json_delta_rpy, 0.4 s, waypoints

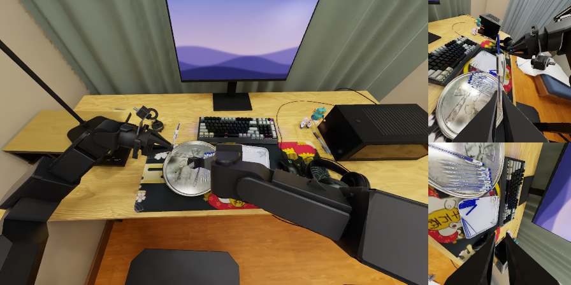R 541 -207 189, 70 -16 -70, 71 3 71, 17. L 560 -13 197, 0 -93 -38, -92 -15 37, 7. Base. Camera 298 -163 594, 58 2 -81, 3 -100 0

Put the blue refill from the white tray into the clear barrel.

{"right": {"position": {"x": -7.6, "y": 28.9, "z": 40.5}, "rotation": {"roll": -13.4, "pitch": -10.4, "yaw": 20.2}, "grip": 0.18}, "left": {"grip": 0.00}, "base": {"forward": -0.1, "left": 0.0, "turn_left": 0.0}}
